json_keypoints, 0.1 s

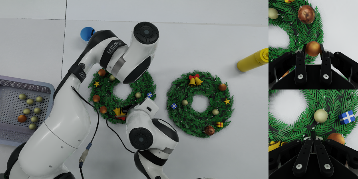R 486 -14 32, 35 4 -94, 8 -100 -2, 0. L 655 -28 100, 2 1 -100, 78 -63 1, 34. Camera 435 1 867, 15 -1 -99, 2 -100 1
{"right": {"points": [444.2, -18.9, 144.5, 485.6, -3.8, 32.4, 487.2, -23.8, 32.1]}, "left": {"points": [653.5, -29.1, 219.9, 676.4, -44.8, 100.1, 634.3, -10.8, 99.8]}}

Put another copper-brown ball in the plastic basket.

{"right": {"points": [444.7, -23.9, 131.1, 484.9, -10.5, 18.4, 486.3, -30.7, 18.3]}, "left": {"points": [656.2, -34.4, 217.8, 680.9, -52.9, 98.8, 639.3, -19.2, 96.9]}}
